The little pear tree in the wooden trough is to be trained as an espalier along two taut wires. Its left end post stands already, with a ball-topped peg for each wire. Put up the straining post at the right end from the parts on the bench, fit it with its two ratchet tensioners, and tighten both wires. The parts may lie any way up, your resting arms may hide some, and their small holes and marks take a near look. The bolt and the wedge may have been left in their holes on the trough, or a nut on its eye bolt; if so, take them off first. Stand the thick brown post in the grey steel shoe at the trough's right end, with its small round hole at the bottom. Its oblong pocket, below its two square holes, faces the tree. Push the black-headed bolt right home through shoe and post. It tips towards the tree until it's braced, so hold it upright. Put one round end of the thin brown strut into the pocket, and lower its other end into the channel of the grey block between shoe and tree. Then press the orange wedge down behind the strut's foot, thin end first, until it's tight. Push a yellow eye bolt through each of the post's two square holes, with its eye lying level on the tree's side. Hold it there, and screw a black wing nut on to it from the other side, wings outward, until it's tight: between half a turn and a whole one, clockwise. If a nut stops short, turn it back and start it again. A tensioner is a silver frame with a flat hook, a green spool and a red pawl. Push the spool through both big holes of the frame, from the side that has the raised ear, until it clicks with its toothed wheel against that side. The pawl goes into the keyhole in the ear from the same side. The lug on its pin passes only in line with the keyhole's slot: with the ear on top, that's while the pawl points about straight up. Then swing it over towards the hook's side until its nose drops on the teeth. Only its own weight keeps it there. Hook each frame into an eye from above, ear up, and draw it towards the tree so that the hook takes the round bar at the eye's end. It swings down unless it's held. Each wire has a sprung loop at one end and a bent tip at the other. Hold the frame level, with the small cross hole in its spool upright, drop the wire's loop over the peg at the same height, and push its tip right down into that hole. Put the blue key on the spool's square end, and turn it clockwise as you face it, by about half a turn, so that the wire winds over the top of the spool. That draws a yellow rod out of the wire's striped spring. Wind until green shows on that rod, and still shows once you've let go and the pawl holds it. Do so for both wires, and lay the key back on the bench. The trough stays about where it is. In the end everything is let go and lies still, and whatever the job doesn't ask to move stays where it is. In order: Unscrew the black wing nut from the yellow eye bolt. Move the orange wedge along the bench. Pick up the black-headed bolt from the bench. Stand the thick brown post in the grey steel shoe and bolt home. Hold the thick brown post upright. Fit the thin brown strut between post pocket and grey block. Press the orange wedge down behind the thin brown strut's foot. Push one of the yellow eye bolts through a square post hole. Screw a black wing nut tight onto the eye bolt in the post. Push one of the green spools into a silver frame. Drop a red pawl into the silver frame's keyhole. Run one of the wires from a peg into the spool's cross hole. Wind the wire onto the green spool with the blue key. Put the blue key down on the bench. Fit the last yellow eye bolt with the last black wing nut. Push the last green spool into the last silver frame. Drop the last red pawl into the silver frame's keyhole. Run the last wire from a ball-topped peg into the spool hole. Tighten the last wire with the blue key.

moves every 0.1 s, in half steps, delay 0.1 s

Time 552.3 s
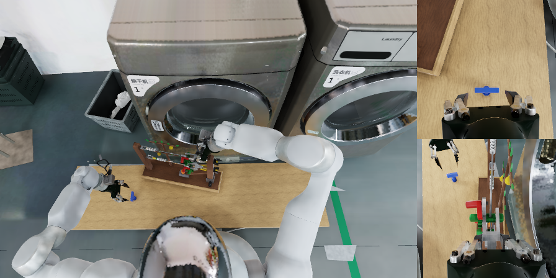C562 R478770365454588508518500598030e569648313 L386824337530595502507499400068e358720253

L498508500502508506500
L498506500502508506500
L500504500e498490506
L504500502e498490506
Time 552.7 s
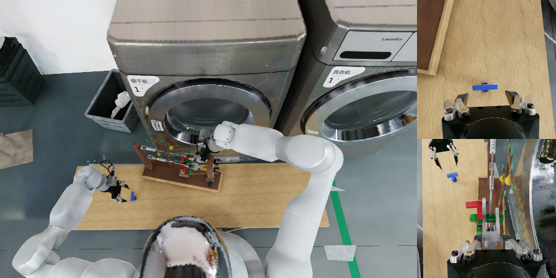C562 R478770365454588508518500598030e569648313 L386826336527596501502500400068e358720253

hold
hold
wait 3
L504512502
L506524502500498500500
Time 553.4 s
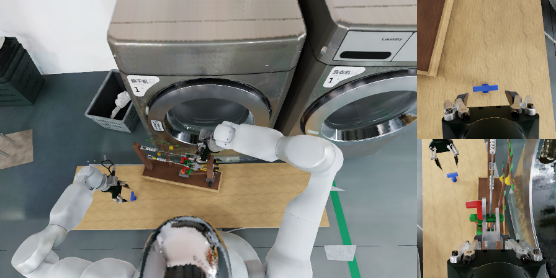C562 R478770365454588508518500598030e569648313 L386826337526596501502500400068e358719254

L508530499
L504528496
L502522498500498500500
L502518498
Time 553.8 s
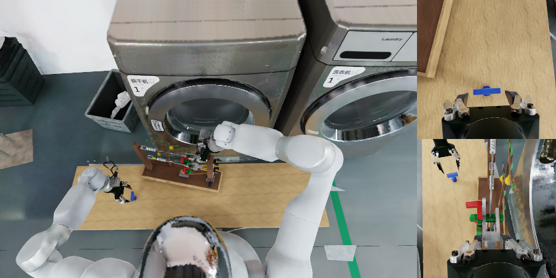C562 R478770365454588508518500598030e569648313 L388831337527596502503501400068e359722255

L502516498
L504516498498498500500
L502516498
L502514498
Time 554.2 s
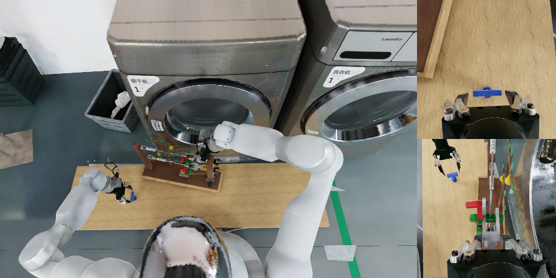C562 R478770365454588508518500598030e569648313 L388834337527596502505500400068e360723256

L502512498
L502510498500500502460
L500506498500500502460
L500502496500500500460
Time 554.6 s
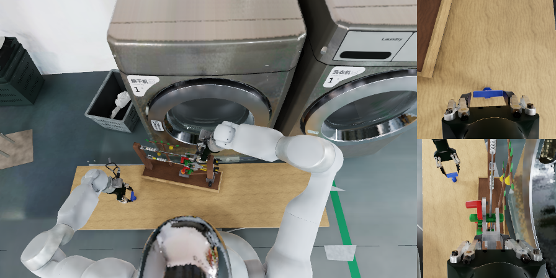C562 R478770365454588508518500598030e569648313 L388835337526597502505501400054e360724256

L502502496500500500460
L502502498500500500460
L500502498498500500460
hold
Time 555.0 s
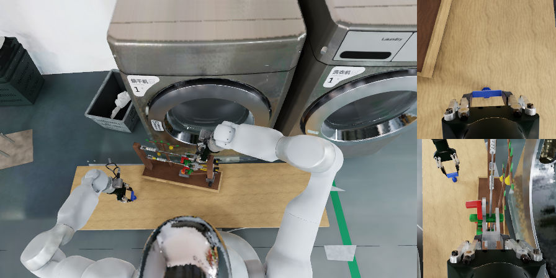C562 R478770365454588508518500598030e569648313 L389835337526597502505501400051e360724256

hold
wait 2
L506480498502498498490
L510460501504496494490
L519446511511492491490
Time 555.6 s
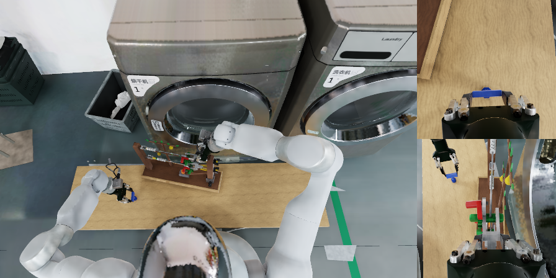C562 R478770365454588508518500598030e569648313 L390832336528596502506501400051e359722254

L531446516515488487490
L543452511517486481490
L549454513519482479490
L549454513519482479490
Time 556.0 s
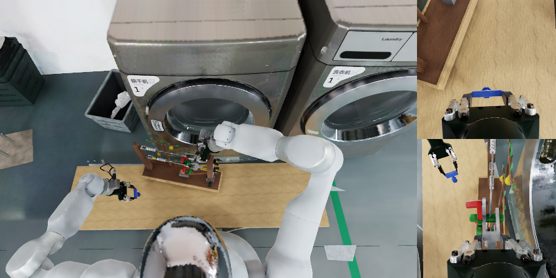C562 R478770365454588508518500598030e569648313 L398823339539590518519511402051e355716247

L553454514520482477490
L551452513522482477490
L551454509522482477490
L554454508520482477490
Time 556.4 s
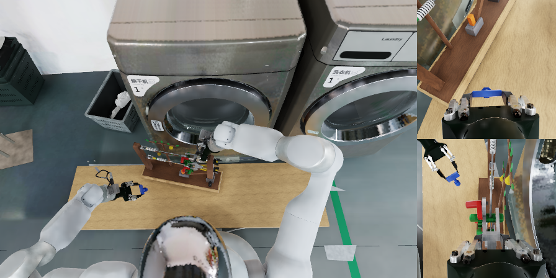C562 R478770365454588508518500598030e569648313 L407815341548580535534520408051e352710240

L554454508520482477490
L554454508520482477490
L554454506520482477490
L554454506520482477490e499496478
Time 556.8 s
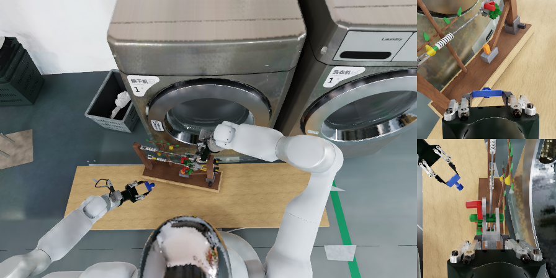C562 R478770365454588508518500598030e569648313 L418807343554565553551525418051e351705236

L554454504520482477490e501506478
L556452506522480477490
L558454504520482477490
L558454502520482475490
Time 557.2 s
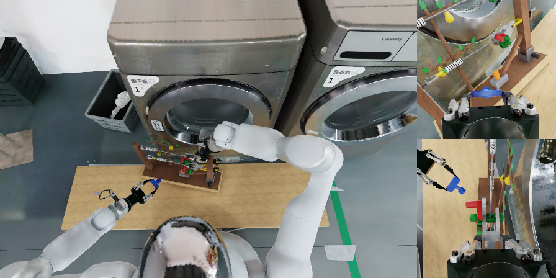C562 R478770365454588508518500598030e569648313 L428798344554547570566527430051e352707232

L554454502520480477490
L556456498520482477490
L556452500520482475490
L554456500520480475490
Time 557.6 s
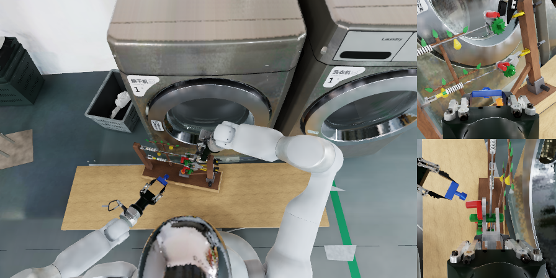C562 R478770365454588508518500598030e569648313 L441788345548524584581524447051e356718226

L554456500520480475490
L552456498520482475490
L550454497520482477490
L546458497520480477490e571584461
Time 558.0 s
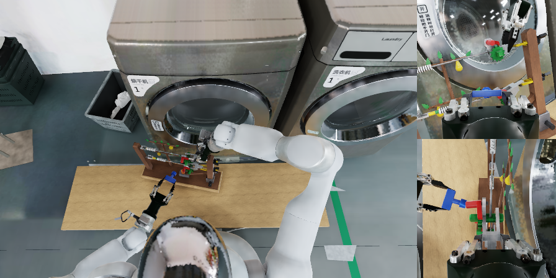C562 R478770365454588508518500598030e569648313 L450781344540506592590517460051e364732220

L546458497520480475490e581584459
L540464501518480477490
L538464501517482481490
L534470500515484483490
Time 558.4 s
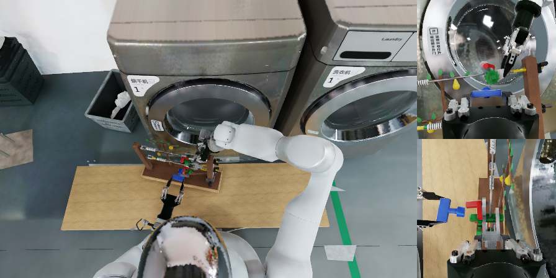C562 R478770365454588508518500598030e569648313 L462771343524485596597505476051e381749213

L528476500511486485490
L518484501507492490490
L510488503506494494490
L500492504504496498490
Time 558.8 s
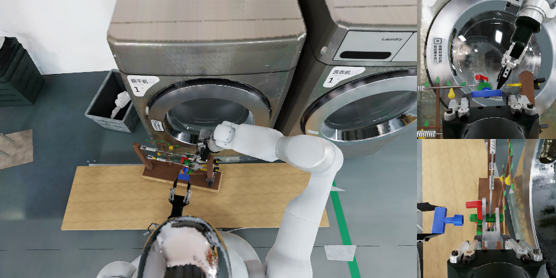C562 R478770365454588508518500598030e569648313 L467767342516477596599498483051e391756211

L498498504
L496498504
L496496504
L496496504
L496498504
L498496504
hold
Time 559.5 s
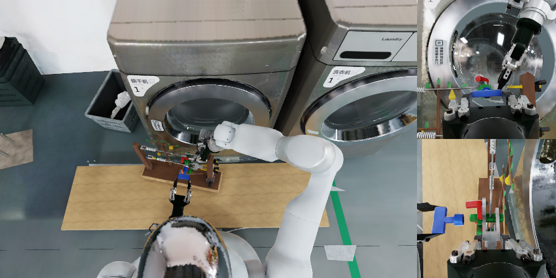C562 R478770365454588508518500598030e569648313 L467767343516477596599498483051e392757211

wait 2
L498498506496500494490
L497496510493502485490
L499494508493502487490
L500494506495502492490
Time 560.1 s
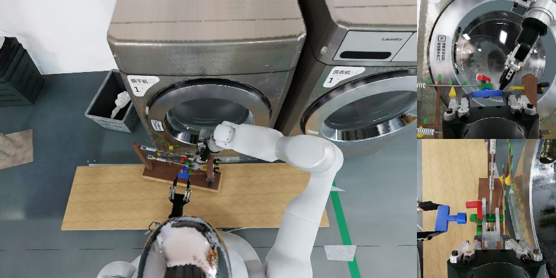C562 R478770365454588508518500598030e569648313 L466767344515480597598491483051e392757212

L500496502
hold
hold
hold
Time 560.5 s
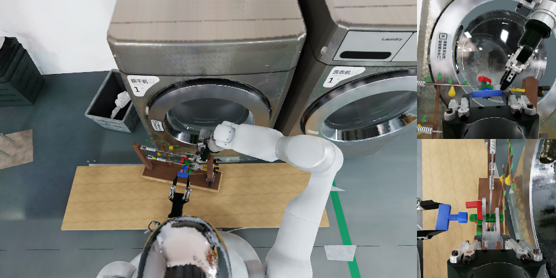C562 R478770365454588508518500598030e569648313 L466767345515481597598488483051e391756212

hold
L502500502
L504500504500498498490
L504500506
L502502506
L501502508
L501502508
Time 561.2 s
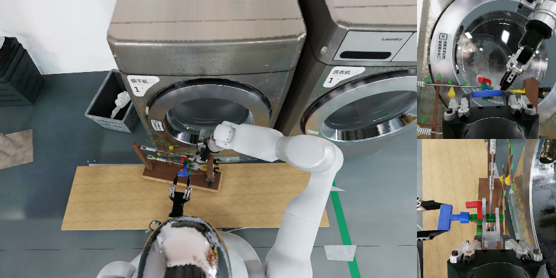C562 R478770365454588508518500598030e569648313 L466766346514481597598488483051e392757213

L501502508
L501502508
L503502508
L501502508
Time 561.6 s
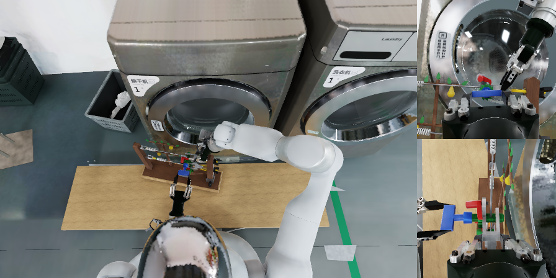C562 R478770365454588508518500598030e569648313 L467766347514481597598488483051e393758214

L501500508
L501500508
L501500508e512506497
L501502508e512506495
